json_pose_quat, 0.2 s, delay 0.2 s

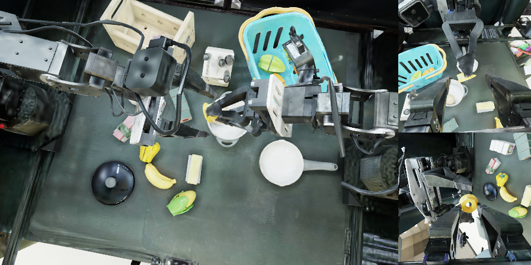R 7 -18 301, 1 88 -48, -2 -48 -88, 24. L 4 0 295, -1 -89 -45, -100 1 1, 58. Camera -107 -10 699, 19 4 -98, 17 -98 0
{"right": {"position": [0.007, -0.018, 0.301], "rotation": [0.508, -0.861, 0.010, 0.001], "gripper": 0.024}, "left": {"position": [0.004, 0.000, 0.295], "rotation": [0.374, 0.601, -0.603, 0.367], "gripper": 0.058}}

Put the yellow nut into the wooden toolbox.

{"right": {"position": [0.002, -0.014, 0.311], "rotation": [0.518, -0.855, 0.000, 0.003], "gripper": 0.000}, "left": {"position": [0.009, -0.005, 0.296], "rotation": [0.373, 0.604, -0.600, 0.369], "gripper": 0.016}}
